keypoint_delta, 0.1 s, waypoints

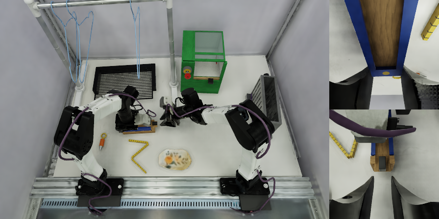R -51 902 459, -93 37 -1, -1 1 100, 26. L -244 937 450, -2 100 -1, 2 -1 -100, 44. Camera 980, -4 87 50, 100 4 0

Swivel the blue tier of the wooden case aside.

R484500501500500496500500505 L500500501499500542501500454
